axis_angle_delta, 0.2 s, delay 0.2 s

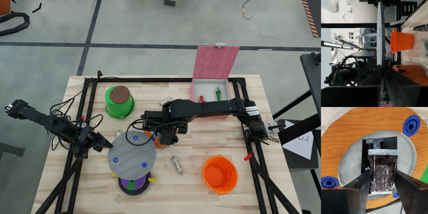R 7 14 180, 18 26 -95, 6 96 27, 30. L -90 215 238, -34 -94 0, 0 0 -100, 4. Camera -254 5 919, 44 1 -90, -1 -100 -2

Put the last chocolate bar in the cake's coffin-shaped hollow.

right position: -0.1 0.0 -0.8; rotation: 0.62 0.26 0.74 0.3; gripper: 1.9
left position: 0.0 0.0 0.0; rotation: 0.56 0.23 0.79 0.1; gripper: 0.0
